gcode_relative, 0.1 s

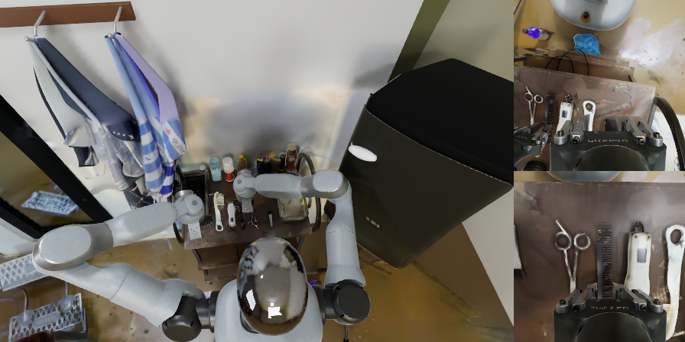R 506 70 16, 13 10 -99, -5 99 9, 24. L 362 215 163, 21 -7 -98, -18 98 -11, 42. Camera -140 37 1277, 57 -3 -82, -6 -100 0

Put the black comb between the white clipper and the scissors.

T1 G91 G1 X0.0 Y0.0 Z0.0 A0.0 B0.0 C0.0 S0.0
T2 G91 G1 X0.0 Y0.0 Z0.0 A0.0 B0.0 C0.0 S42.5
